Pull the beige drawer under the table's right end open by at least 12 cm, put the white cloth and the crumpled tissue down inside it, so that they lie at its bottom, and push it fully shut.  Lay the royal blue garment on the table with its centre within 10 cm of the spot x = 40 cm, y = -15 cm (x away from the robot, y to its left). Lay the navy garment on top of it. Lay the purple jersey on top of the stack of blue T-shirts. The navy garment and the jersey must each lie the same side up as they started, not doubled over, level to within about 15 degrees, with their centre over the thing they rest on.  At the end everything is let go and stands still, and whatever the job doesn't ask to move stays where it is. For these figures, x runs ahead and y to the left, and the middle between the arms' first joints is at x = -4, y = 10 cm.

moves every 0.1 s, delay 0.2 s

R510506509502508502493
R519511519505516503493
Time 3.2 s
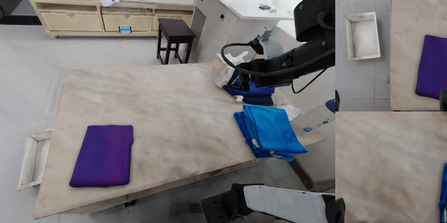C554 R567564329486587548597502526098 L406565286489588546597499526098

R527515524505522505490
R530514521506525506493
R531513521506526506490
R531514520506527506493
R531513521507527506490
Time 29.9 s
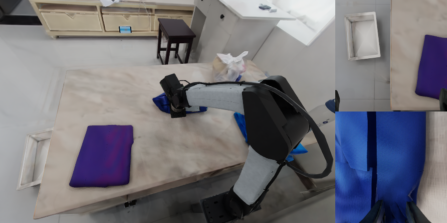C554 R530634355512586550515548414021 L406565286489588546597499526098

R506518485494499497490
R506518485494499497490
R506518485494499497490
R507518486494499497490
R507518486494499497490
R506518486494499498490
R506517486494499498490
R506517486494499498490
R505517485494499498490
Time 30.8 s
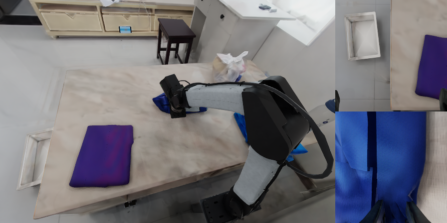C554 R530635355513585551515549414021 L406565286489588546597499526098

R505517485494499498490
R505517485494499498490
R500500500500500500490
hold
hold
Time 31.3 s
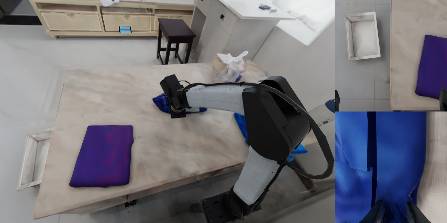C554 R530635355513585551515549414021 L406565286489588546597499526098

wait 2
R498501494499498501490
R496500488499497502490
R496501483499496503490
R494501479498495504490
R494501483498496503490
R492501484498495504490
R491501484498495505490
R491501482497494505490
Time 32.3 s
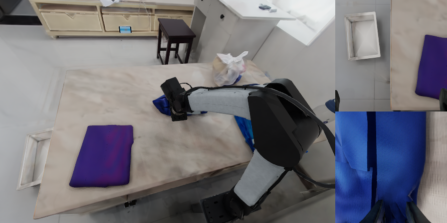C554 R531634352512585552516550415021 L406565286489588546597499526098

R491501485497495504490
R490501486497495505490
R489501485497494505490
R489500483497494505490
R488500483497494505490
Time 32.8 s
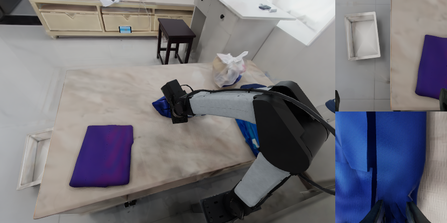C554 R531634349510585552517550415021 L406565286489588546597499526098

R489501487497495505490
R489501490498495505490
R490500491498496505490
R490500491498496505490
R490501491497496505490
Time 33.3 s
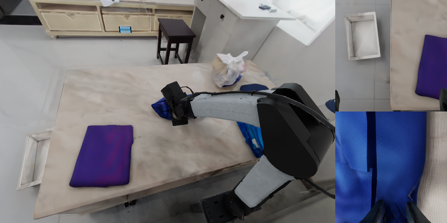C554 R530634347508585552518550415021 L406565286489588546597499526098

R490500492497496505490
R491501493498496504490
R492501495498497503490
R495501497499498502490
R497501498
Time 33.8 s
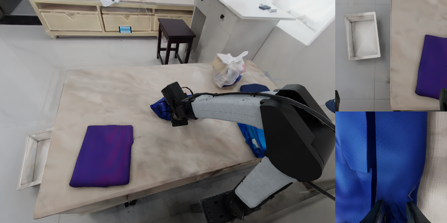C554 R529634345505586551518549415021 L406565286489588546597499526098

R498501499
hold
hold
hold
hold
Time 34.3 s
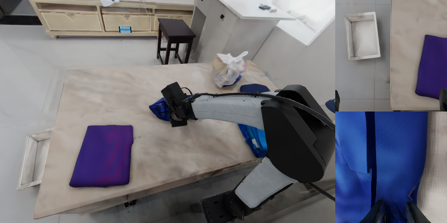C554 R528634345502586550519549415021 L406565286489588546597499526098

R500490501499500499490
R500479502498500499490
R498466508497500499490
R498456516
R497444534505500501490
R499436547508500500490
R500436557510500499490
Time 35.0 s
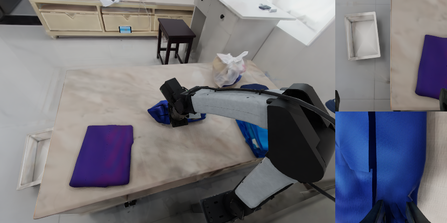C554 R526631340501593537522536410021 L406565286489588546597499526098

R503442559511500498490
R504447560512500498490
R505447561514500498490
R506450561515501498490
R507453559515501498490
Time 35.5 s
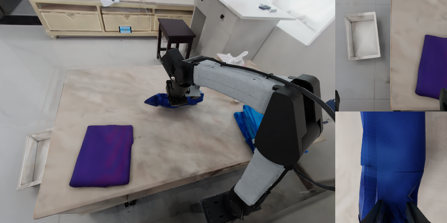C554 R522614355496592539525538411021 L406565286489588546597499526098

R509459551514502497490
R509463551516503498490
R509463555519504498490
R511465550518504498490
R511466551519505499490
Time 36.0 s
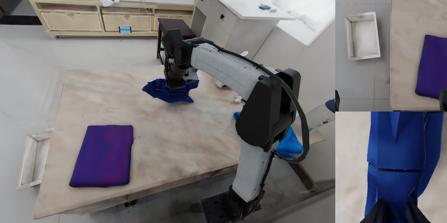C554 R518606370491589545527546415021 L406565286489588546597499526098

R512467551520505499490
R511468551520505499490
R515470539516506498490
R516469536515506497490
R516467536515506498490
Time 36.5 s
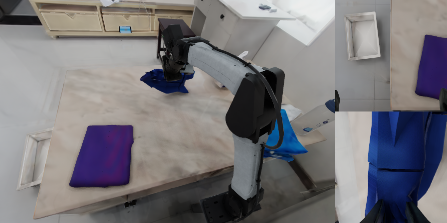C554 R515605383487582555526557422021 L406565286489588546597499526098

R515466537516507498490
R517468534515507498490
R517468532514507498490
R518468531514507498490
R518467531514507498490
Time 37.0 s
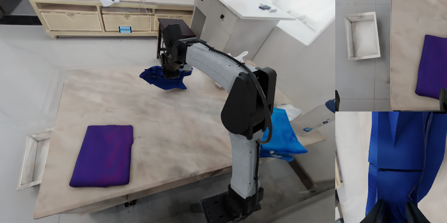C554 R513605389485579559525561425021 L406565286489588546597499526098

R518467531514507498490
R518467530514507498490
R519467526513508498490
R520467523512508497490
R520467522512508497490
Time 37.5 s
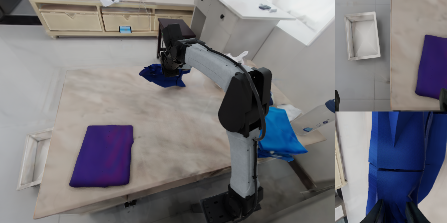C554 R512605392484577562525564427021 L406565286489588546597499526098

R520467522512508497490
R520467522512508497490
R519470519511507497490
R516479513508506496490
R511488506504505497490
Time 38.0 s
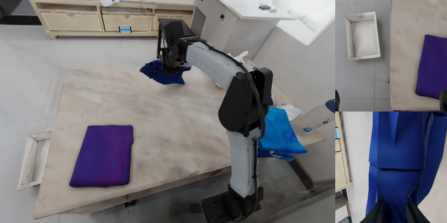C554 R513602395484575565524566429021 L406565286489588546597499526098

R506491503503503498490
R503494501
R502498499
R500498499
R500498499
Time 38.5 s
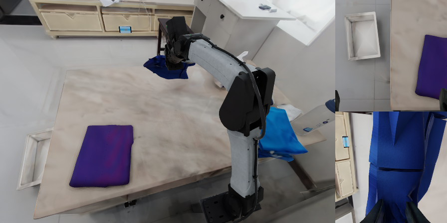C554 R517598398490570570522570433021 L406565286489588546597499526098

R499498499
R499498499
R499498499
R499498499
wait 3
R500510498499500500490
R501522497498500499490
R503533491496500499490
R505538485493499498490
R507529477491499497490
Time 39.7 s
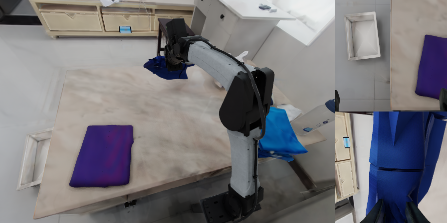C554 R517601399490570571522571433021 L406565286489588546597499526098

R508516471490499497490
R509509466489499498490
R509508464489498498490
R508513463488499498490
R508517462487499497490
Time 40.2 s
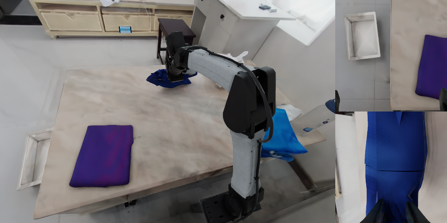C554 R521611390494579561526560425021 L406565286489588546597499526098

R508520462487500497490
R507521462487500498490
R506523462489500499490
R506524463491500499490
R505526465493499500490
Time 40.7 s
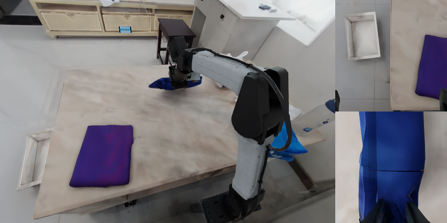C554 R526615379498586551529549418021 L406565286489588546597499526098

R503525468495499501490
R503526469496499501490
R503526470497499501490
R503526472499500502490
R503525474499500502490
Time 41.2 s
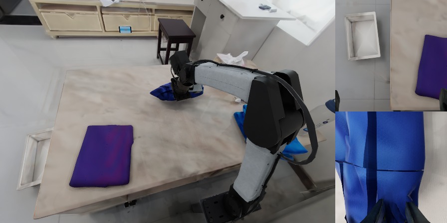C554 R529623367499589546531544416020 L406565286489588546597499526098

R502520478
R502518480499500501490
R501516482
R502515482499501501490
R501513485
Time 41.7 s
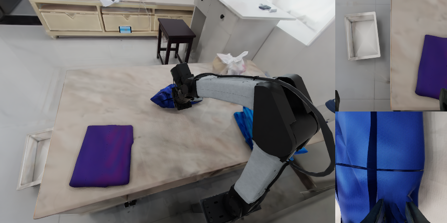C554 R530629362497588548531546417020 L406565286489588546597499526098

R502513485499501501490
R502513484
R503514482499501501490
R503514482
R503514484
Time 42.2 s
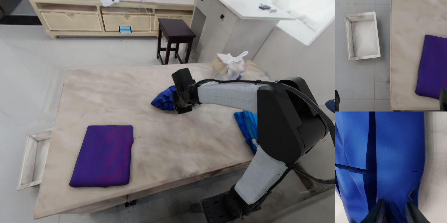C554 R531631359496586551531549419020 L406565286489588546597499526098

R502512487497501500490
R502512489497501500490
R502511489497501500490
R502511489497501500490
R502511489497501500490
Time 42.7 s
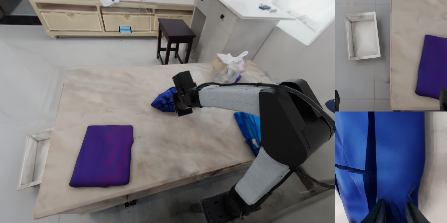C554 R531632358495585552531551420020 L406565286489588546597499526098

R501509491497501500490
R500507494
R500504496
R500504497
R500503497
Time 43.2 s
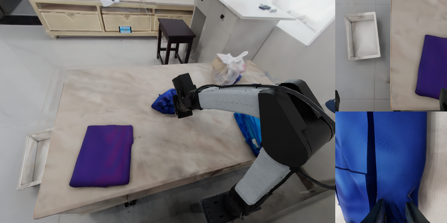C554 R532634356495586551530550419020 L406565286489588546597499526098

R500503498
R500503498
R500503498
R500503498
R500503499
R500502499
R500502499
R500502499
R500502499
R500502499
R500502499
R500502499
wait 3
R500501500499500500514
R500501500499500500514
R500501500500500500512
hold
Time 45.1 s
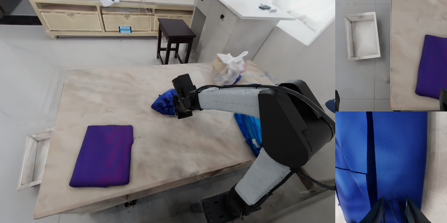C554 R531634355495586550530549418027 L406565286489588546597499526098

hold
hold
R502477496
R503455490
R512447488502500499500
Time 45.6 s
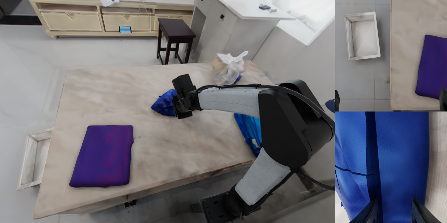C554 R531634354495587549530548418033 L406565286489588546597499526098

R516444494507499501500
R521449496507499501500
R530462491505498499506
R536475486503497498506
R538482482502496497500
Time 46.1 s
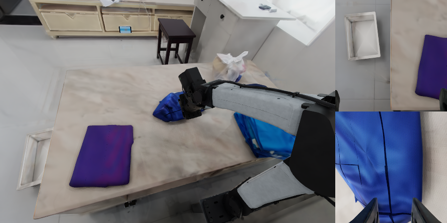C554 R538622345498589545532543416034 L406565286489588546597499526098

R527485488502496498500
R526484489502495498500
R530485486502495497500
R536484482502495497500
R526484489503495498500
